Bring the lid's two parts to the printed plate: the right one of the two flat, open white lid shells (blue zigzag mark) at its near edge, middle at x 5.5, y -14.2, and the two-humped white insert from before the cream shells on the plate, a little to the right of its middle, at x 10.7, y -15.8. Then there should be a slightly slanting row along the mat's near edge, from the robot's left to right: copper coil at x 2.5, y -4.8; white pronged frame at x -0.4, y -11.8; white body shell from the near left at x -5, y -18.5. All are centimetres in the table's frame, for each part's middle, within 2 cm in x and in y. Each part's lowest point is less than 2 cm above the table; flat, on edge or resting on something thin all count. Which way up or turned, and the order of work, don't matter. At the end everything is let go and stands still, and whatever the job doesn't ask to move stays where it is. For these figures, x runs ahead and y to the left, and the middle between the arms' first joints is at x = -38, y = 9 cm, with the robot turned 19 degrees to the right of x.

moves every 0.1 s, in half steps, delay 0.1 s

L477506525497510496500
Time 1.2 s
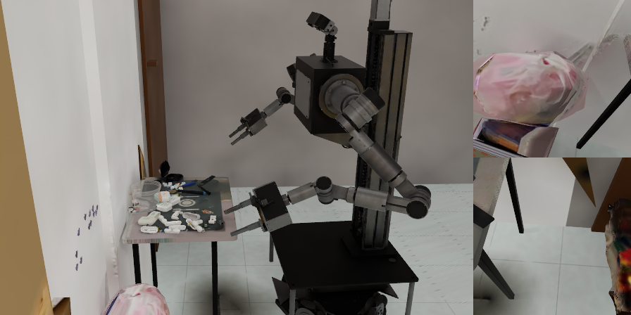C519 R490670802421562493489496599092e613649829 L493671597408536488478473594093e631651586

L452512553493520495500
L426512579487536495500
L412516596482548491500
L406514597480556490500
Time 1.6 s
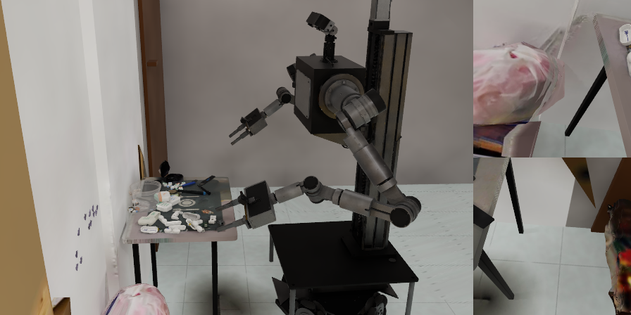C519 R490670802421562493489496599092e613649829 L482674611409541505497480598093e614651574

L405514595479560488500e302428392
L406510591479560488483
L408508588477560488483
L406506589477560488473
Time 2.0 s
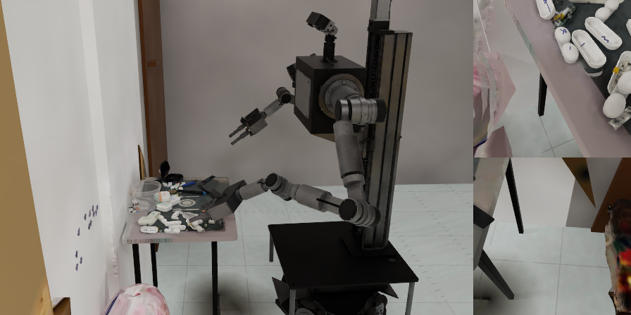C519 R490670802421562493489496599092e613649829 L463680633425554538541493591081e574637556

L403504594481560490479
L399498594484554491481e344442587
L399510613483556487489e346464634
L404518618487548488495e366490661
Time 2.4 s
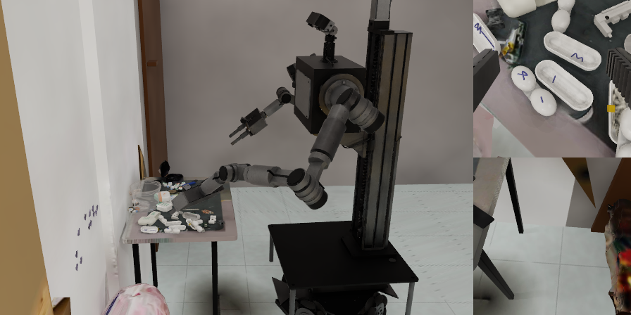C519 R490670802421562493489496599092e613649829 L446685648448567553572501570053e540621564

L411524625494542491500e385504685
L454522591501526494500e437516631
L493520544503508495500e486524560
L500518508
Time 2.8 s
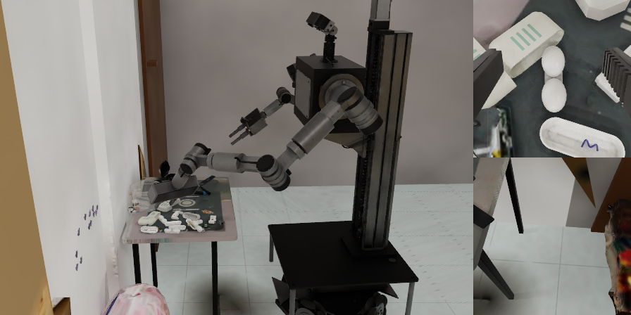C519 R490670802421562493489496599092e613649829 L432690665463571560585500552051e523621589

L500514502
L498506500
Le506514507
Le505512505
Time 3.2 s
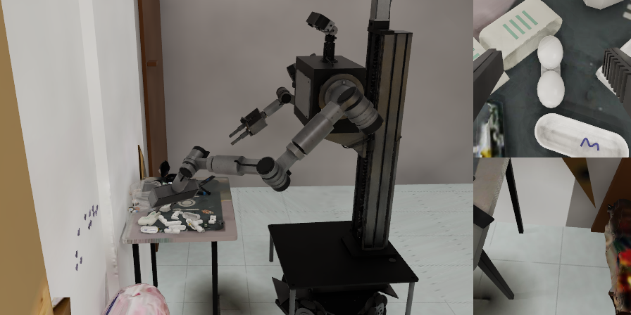C519 R490670802421562493489496599092e613649829 L432693665464571560585499553051e523624591

hold
hold
hold
hold
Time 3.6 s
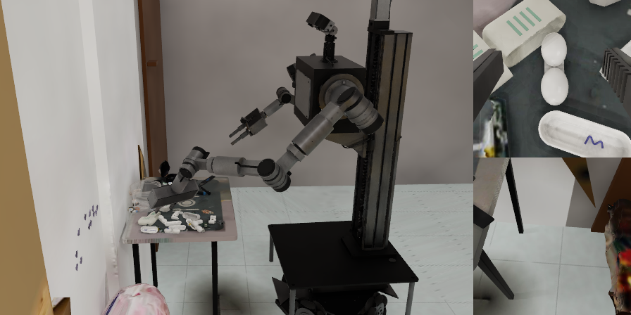C519 R490670802421562493489496599092e613649829 L432693665463572559585500553051e524625592

hold
L499512504500500500482
L500524508500498500482
L499532506500498500491
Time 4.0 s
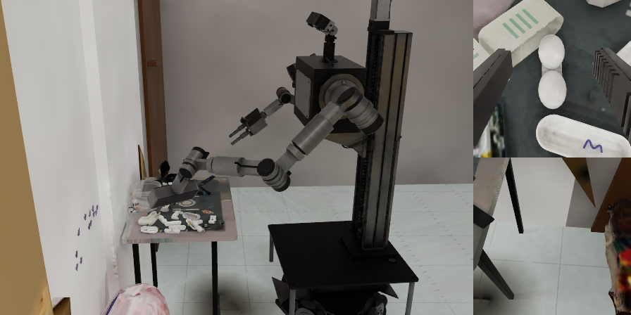C519 R490670802421562493489496599092e613649829 L432694666463572560585500552039e524626593

L500538502e507524525
L500532502e507522523
L502526502
L500516500
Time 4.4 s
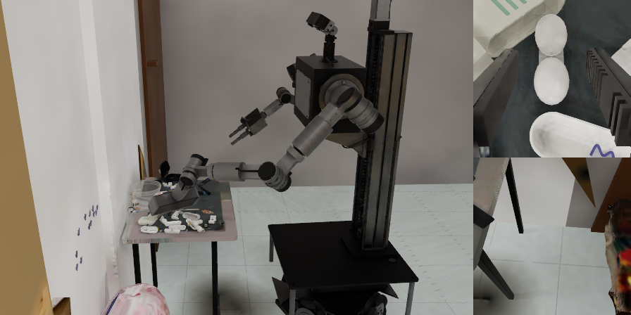C519 R490670802421562493489496599092e613649829 L432701666463572559585500553034e525629597

L500510500
L500504502
hold
hold
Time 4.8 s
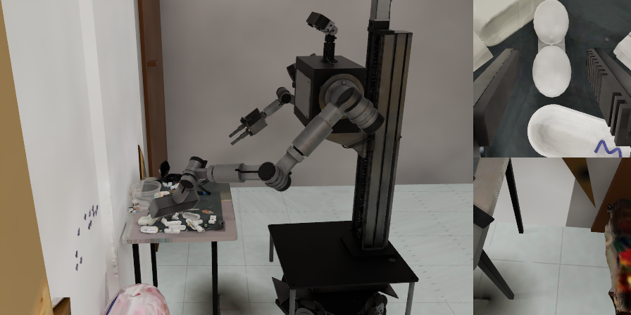C519 R490670802421562493489496599092e613649829 L432703666463572559585500553034e525630598

hold
L500500500500500500474
L500500500500500500474
L500500500500500500484
L500500500500500500490
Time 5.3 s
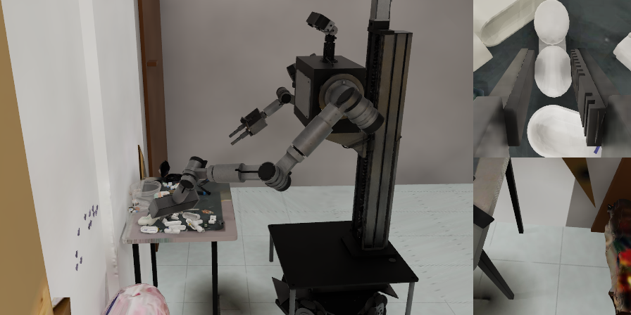C519 R490670802421562493489496599092e613649829 L432703666463572559585500553019e525630598

L500500500500500500490
L500500500500500500490
L500482500
L500462500
L500454498
L500450498
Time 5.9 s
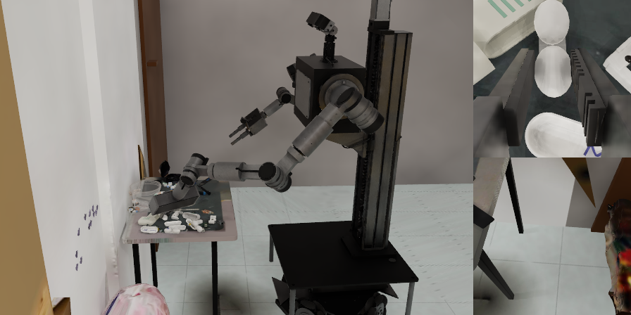C519 R490670802421562493489496599092e613649829 L432699667463571560585499553019e525629596

L500472498
L500494498
hold
hold
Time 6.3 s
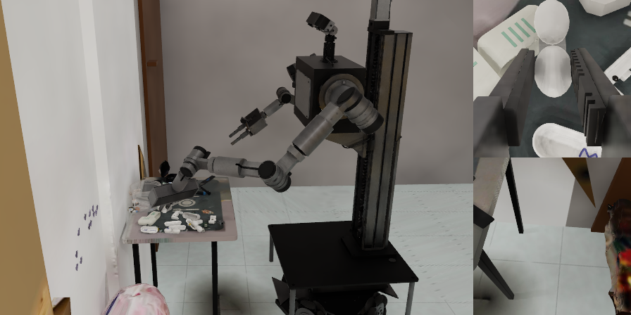C519 R490670802421562493489496599092e613649829 L432693667463571560585500553019e525628594

hold
L513498532500496500490
L526498564500492500490
L538498596500488502490
L547498617498480502490e532570565
L550496624498480502490e543584599
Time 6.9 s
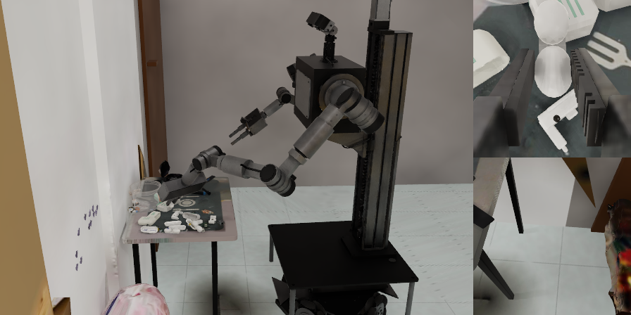C519 R490670802421562493489496599092e613649829 L438693682458572555579499561019e527632598

L551498626500480500490
L544518605500486500490
L536536584500494502490e546542593
L519544543e542534565
